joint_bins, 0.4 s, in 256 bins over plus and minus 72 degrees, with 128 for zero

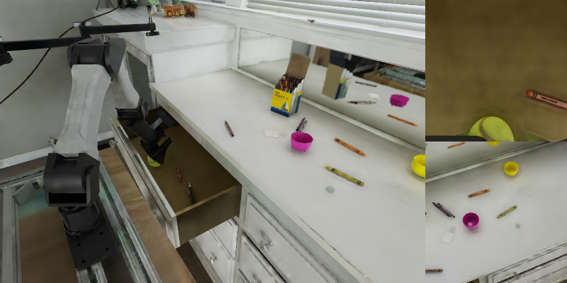R joints 55 144 78 -5 26 54, 287 336 -189, 53 -2 -85, -5 -100 -1, 74. Camera 30 -409 400, 48 68 -56, 82 -58 0

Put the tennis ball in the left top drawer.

128 128 128 128 128 127 255
